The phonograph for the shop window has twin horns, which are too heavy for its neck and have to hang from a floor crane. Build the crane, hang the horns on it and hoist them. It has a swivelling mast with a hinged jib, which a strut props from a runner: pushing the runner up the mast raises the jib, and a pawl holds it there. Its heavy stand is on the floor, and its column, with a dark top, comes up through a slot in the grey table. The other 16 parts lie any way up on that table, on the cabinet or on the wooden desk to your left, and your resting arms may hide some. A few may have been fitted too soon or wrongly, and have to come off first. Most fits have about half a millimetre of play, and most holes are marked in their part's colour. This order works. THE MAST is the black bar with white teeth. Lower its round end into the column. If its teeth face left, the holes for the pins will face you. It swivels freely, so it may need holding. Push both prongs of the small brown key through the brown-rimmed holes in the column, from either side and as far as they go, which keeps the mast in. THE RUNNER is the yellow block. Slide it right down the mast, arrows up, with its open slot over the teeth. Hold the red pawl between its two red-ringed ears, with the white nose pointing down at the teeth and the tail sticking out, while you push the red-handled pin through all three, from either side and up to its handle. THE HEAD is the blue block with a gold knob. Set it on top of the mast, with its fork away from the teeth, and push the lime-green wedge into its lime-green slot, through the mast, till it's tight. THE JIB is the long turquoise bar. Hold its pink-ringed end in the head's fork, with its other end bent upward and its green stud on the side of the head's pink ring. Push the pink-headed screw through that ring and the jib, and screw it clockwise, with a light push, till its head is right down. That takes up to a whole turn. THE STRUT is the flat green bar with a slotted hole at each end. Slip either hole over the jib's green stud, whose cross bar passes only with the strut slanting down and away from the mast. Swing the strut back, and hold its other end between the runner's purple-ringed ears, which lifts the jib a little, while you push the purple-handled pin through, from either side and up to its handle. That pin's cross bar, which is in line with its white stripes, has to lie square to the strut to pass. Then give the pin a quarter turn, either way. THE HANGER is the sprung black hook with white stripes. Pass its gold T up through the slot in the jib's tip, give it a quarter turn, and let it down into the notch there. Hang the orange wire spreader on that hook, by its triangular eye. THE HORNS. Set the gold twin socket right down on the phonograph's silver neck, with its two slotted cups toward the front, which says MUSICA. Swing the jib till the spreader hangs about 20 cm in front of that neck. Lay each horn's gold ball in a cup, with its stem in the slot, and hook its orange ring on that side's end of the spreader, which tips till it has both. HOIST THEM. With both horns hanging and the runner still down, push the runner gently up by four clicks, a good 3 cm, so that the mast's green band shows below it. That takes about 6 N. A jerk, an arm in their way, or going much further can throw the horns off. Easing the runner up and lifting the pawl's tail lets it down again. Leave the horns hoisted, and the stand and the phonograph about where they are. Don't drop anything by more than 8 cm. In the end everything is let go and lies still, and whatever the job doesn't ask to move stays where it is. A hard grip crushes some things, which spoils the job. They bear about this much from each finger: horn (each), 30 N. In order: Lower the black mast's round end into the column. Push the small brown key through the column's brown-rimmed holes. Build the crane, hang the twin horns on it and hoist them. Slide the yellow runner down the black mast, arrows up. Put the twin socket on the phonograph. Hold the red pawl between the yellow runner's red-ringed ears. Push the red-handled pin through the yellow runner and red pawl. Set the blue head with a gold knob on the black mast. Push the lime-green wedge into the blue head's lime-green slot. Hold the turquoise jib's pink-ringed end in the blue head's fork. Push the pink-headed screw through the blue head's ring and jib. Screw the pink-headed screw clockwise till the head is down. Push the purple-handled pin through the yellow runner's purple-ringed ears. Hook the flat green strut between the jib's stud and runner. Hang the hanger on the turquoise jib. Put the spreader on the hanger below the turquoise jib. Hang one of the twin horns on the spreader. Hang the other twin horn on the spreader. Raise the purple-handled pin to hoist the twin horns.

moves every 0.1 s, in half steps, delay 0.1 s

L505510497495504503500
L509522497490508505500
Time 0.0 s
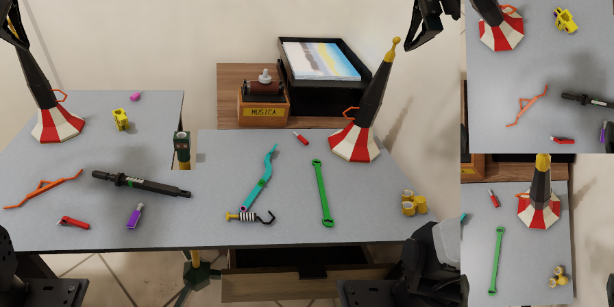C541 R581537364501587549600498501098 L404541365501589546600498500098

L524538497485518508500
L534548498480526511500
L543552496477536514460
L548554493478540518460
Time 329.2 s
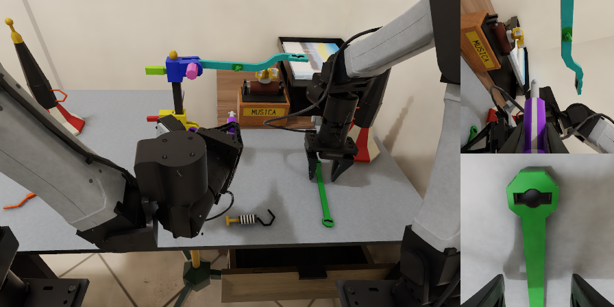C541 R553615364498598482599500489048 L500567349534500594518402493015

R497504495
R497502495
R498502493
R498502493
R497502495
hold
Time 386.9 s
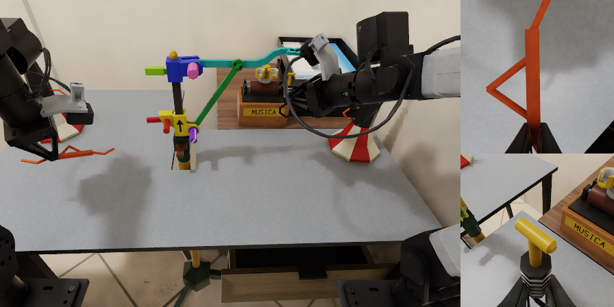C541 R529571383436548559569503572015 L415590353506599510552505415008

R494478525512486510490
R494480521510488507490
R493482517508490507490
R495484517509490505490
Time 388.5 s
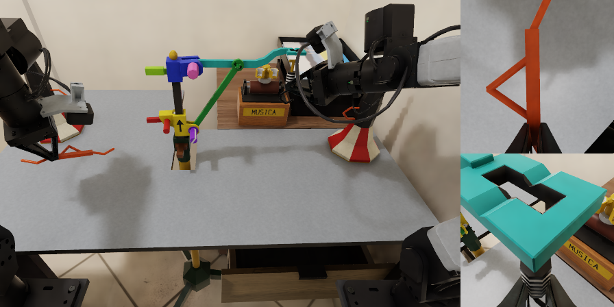C541 R530567387430542557564504576015 L415590353506599510552505415008

R498498501
hold
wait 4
R500496500502500501490
R501490498
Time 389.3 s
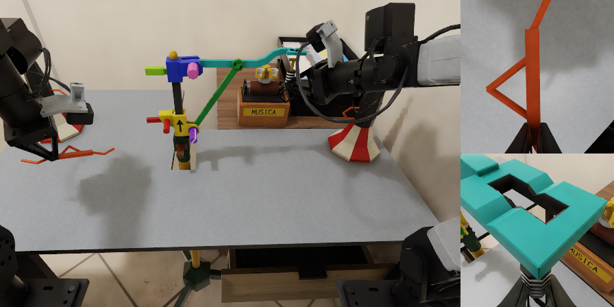C541 R530566387429542557564503577015 L415590353506599510552505415008

R502484494502498501490
R503478490504498501490
R503486490
R502494492500498500490
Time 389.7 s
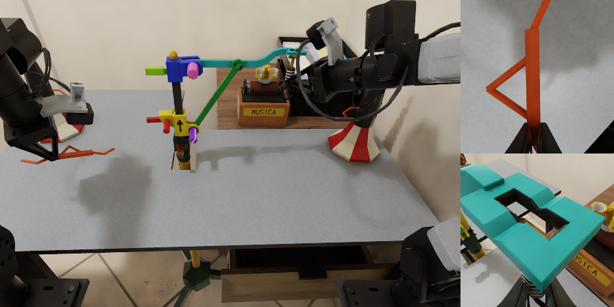C541 R529565387428541557563502578015 L415590353506599510552505415008

R504496493
R506496495
R506496495
R506496495
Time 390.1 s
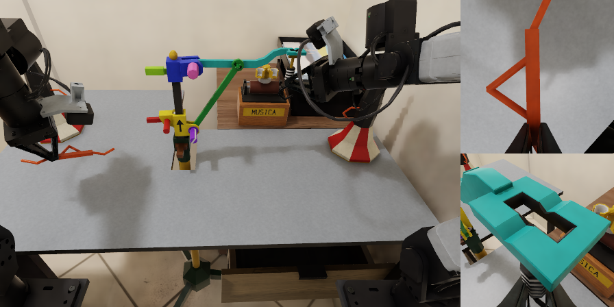C541 R529565387428541556562502578015 L415590353506599510552505415008

R506498495
R506498495
R505496497
R503494497
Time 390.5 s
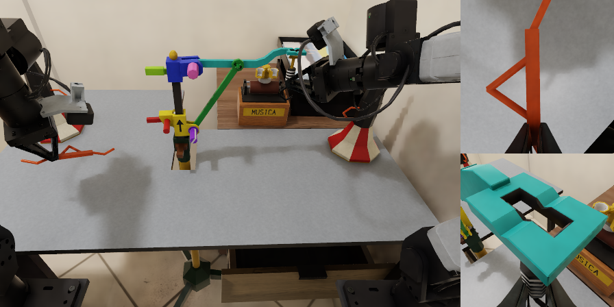C541 R529565387428541556563503578015 L415590353506599510552505415008

R501494496
R501496498
hold
hold
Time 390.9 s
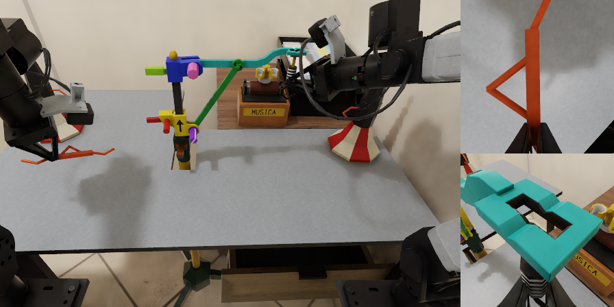C541 R530564386428541556563502578015 L415590353506599510552505415008

hold
R500492500
R500484500502500501490
R499474502
R501470502
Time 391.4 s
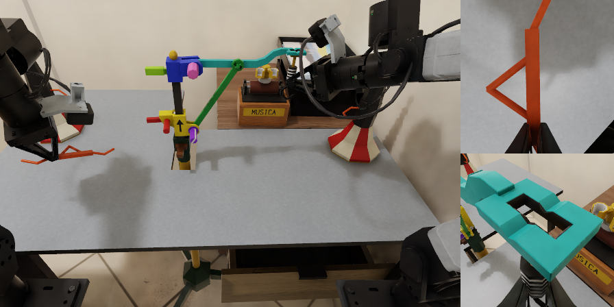C541 R530563386428541556563503578015 L415590353506599510552505415008

R501482502
R501494502500500500490
R499500502
hold
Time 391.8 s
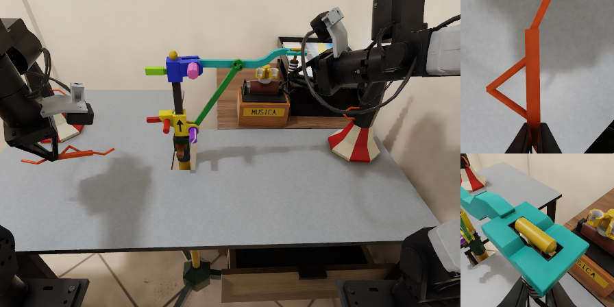C541 R530561386428541556563503578015 L415590353506599510552505415008

R499498504
hold
hold
hold
hold
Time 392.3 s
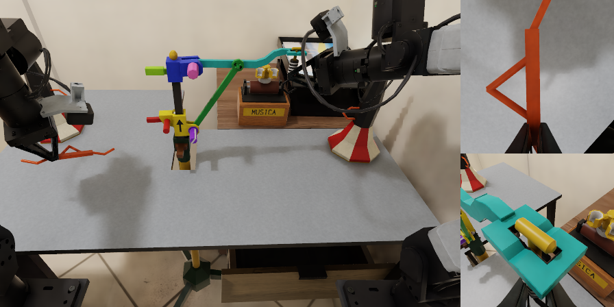C541 R530561386428540557563502578015 L415590353506599510552505415008

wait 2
R501494498498502499490
R501484496498504501490
R501486498
R501490498
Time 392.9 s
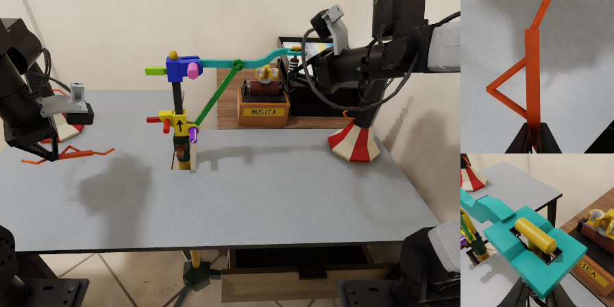C541 R530560386428541556563503578015 L415590353506599510552505415008

R500502494498508499490
R497512491496512499490
R499512489496522499490
R500516487496532499490
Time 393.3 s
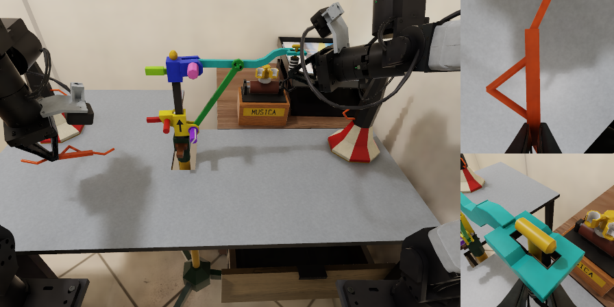C541 R529559386430541559565502576015 L415590353506599510552505415008

R505518489494544500490
R511520491492552500490
R516520494492558500490
R520520497494562500490
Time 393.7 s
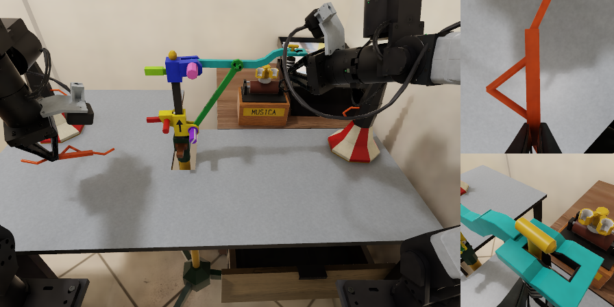C541 R528559384443542570578500563015 L415590353506599510552505415008

R522522496494562500490
R525526495494562500490
R521520498495562503490
R520514504495562503490
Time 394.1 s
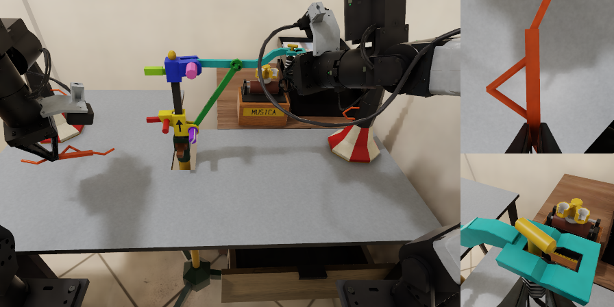C541 R527559384463542583591500541015 L415590353506599510552505415008

R518512501498562501490
R518510501498564501490
R519502499501562502490
R518500497503562503490
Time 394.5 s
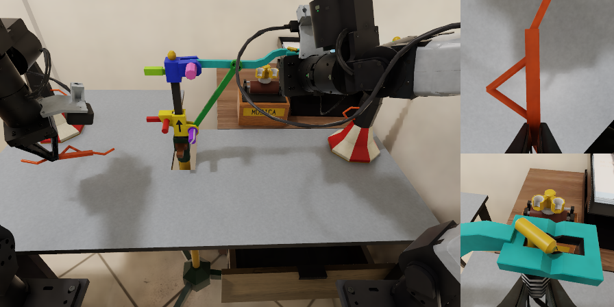C541 R528560383487545589599499515015 L415590353506599510552505415008

R516500496503560503490
R514498496505560504490
R514498496507560504490
R512496495509558505490
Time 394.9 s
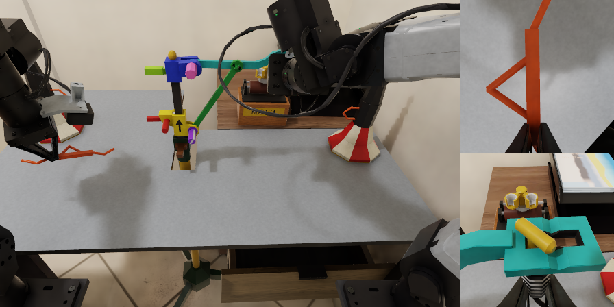C541 R528560383512546588599495489015 L415590353506599510552505415008

R510496495513558506490
R506494495514558508490
R505496497516558509490
R501496498521556513490
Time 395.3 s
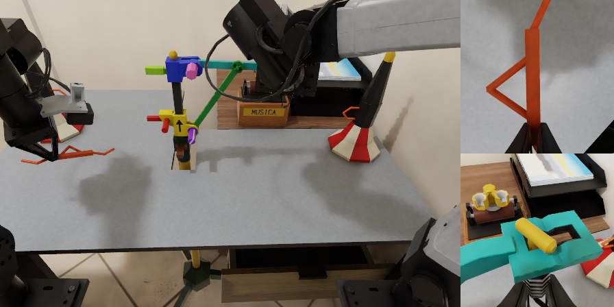C541 R529561382537547580593489464015 L415590353506599510552505415008

R500496500523556513490
R495496503527554514490
R500496506528542519490
R504496507527528523490
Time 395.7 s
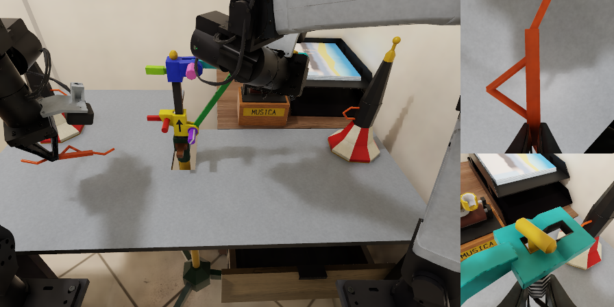C541 R529561381556545569581490442015 L415590353506599510552505415008

R507494504518516516490
R506494502512508508490
R503496503510506503490
R506496502508504500490
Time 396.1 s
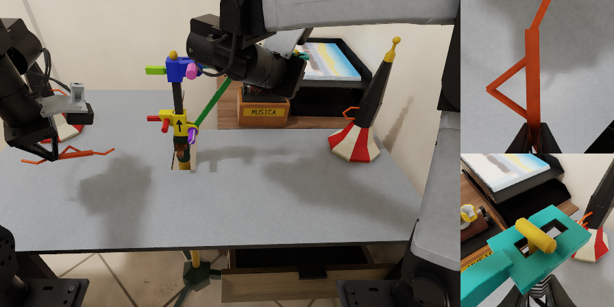C541 R529561381556547569578499437015 L415590353506599510552505415008

R505496504509504498490
R505496504507504498490
R505496504507502496490
R505496504506502495490
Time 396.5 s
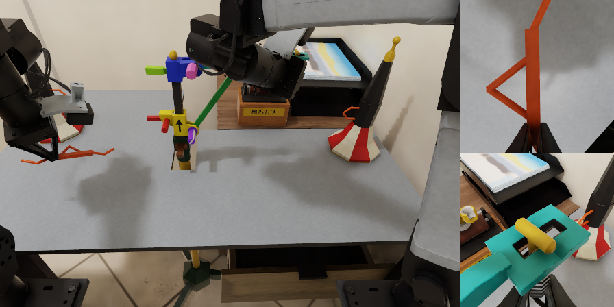C541 R529560381556546569577501437015 L415590353506599510552505415008

R504498501504500495490
hold
R502504501
R502506499
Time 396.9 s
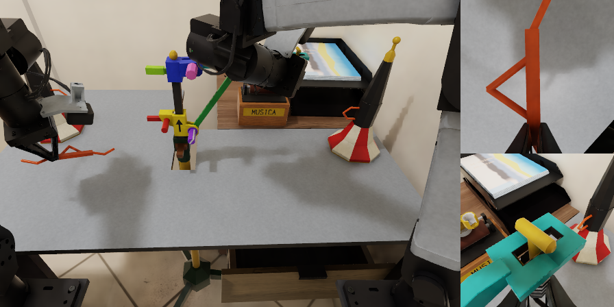C541 R530559382557544570577501436015 L415590353506599510552505415008

R502506499
R503508497
R501506498
hold
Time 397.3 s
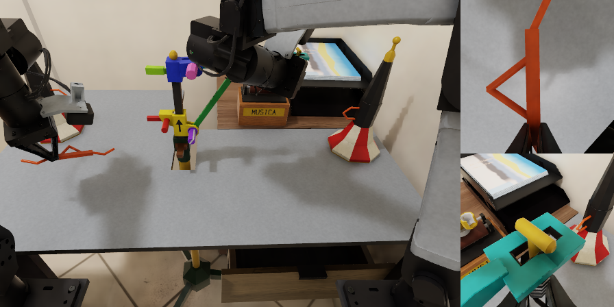C541 R530560382557543570577500436015 L415590353506599510552505415008

hold
hold
R503506497498500501490
R506512493499500504490
R503510497
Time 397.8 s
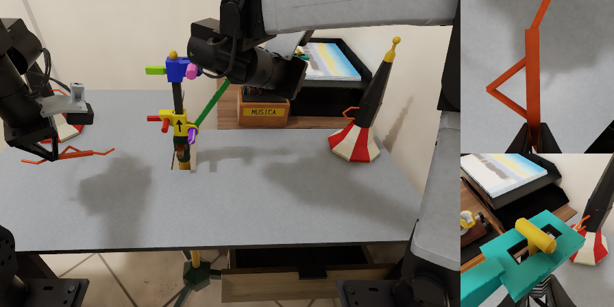C541 R530561381558543569577499436015 L415590353506599510552505415008

R498500499
R498498499498500506526
R498498499498500506526
R498498499498500506519
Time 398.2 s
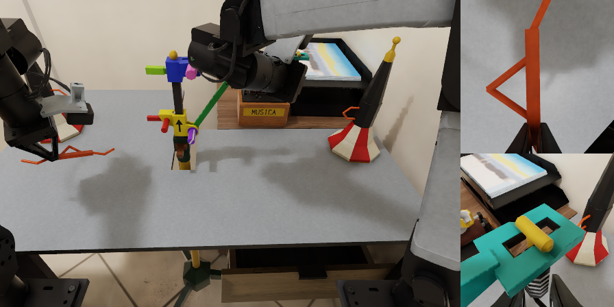C541 R530562381558542570577499436039 L415590353506599510552505415008

R498498499
hold
R498496499
R497492495501498504500
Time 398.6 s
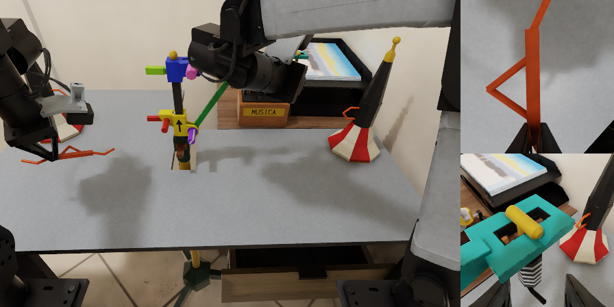C541 R530562381558544569577499436039 L415590353506599510552505415008

R497490491501496502500
R492484485501492502500
R488480478501488502500
R483478466501476504500
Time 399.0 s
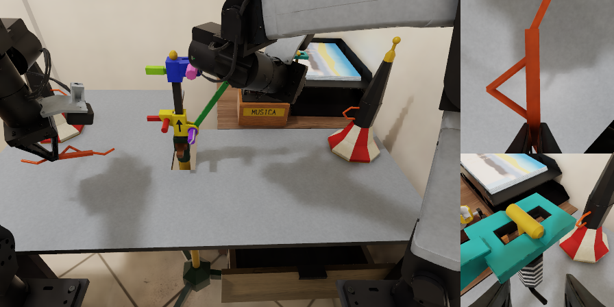C541 R529561380555544571579501438039 L415590353506599510552505415008

R481480459499466504500
R489484466496472499500
R495484467493470494500
R492492472494470492500
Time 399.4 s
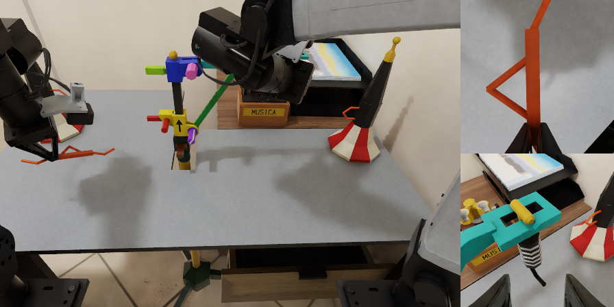C541 R528559377544545578585506448039 L415590353506599510552505415008

R493492469494468492500
R495490475496476493500
R493486473497472491500
R490482470501466490500
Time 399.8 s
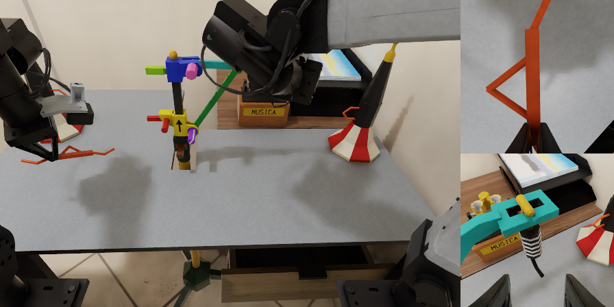C541 R527557373534545582591505460039 L415590353506599510552505415008

R493486473498472491500
R497490480497482489500
R495502490497490491500
R494508492497494495500
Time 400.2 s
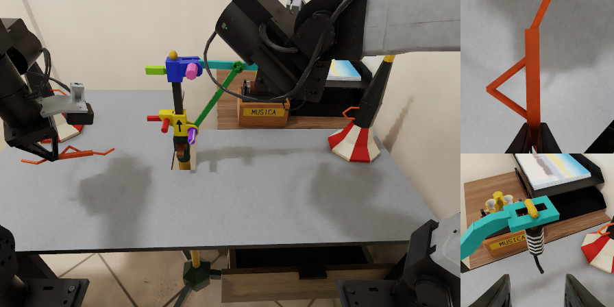C541 R527555371527544586595502469039 L415590353506599510552505415008

R494506492
R494504492
R495502494
R497500497
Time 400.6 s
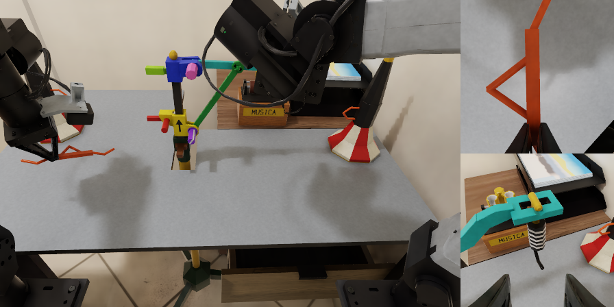C541 R526555370526544586596501470039 L415590353506599510552505415008

hold
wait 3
R517498499502504499500
R531500501505506497500
R558506494510510495500
